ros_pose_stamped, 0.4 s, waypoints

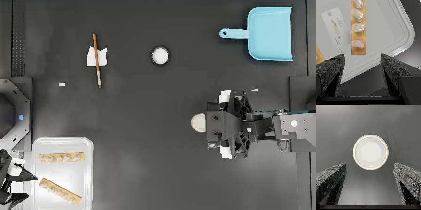R -24 -131 74, -1 48 -88, 100 0 -1, 59. L -167 310 121, -26 -47 -84, -88 47 1, 40. Camera 1 -4 778, 3 1 -100, -1 -100 -1
right_pose: {position: {x: -0.0243, y: -0.1310, z: 0.0742}, orientation: {x: -0.687, y: -0.684, z: -0.170, w: 0.176}}
right_gripper: {position: 0.0590}
left_pose: {position: {x: -0.1668, y: 0.3095, z: 0.1213}, orientation: {x: 0.497, y: -0.822, z: 0.138, w: 0.243}}
left_gripper: {position: 0.0403}

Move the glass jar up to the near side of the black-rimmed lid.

right_pose: {position: {x: -0.0231, y: -0.1151, z: 0.0447}, orientation: {x: -0.688, y: -0.683, z: -0.170, w: 0.175}}
left_pose: {position: {x: -0.1696, y: 0.2961, z: 0.0905}, orientation: {x: 0.497, y: -0.823, z: 0.139, w: 0.235}}
left_gripper: {position: 0.0394}
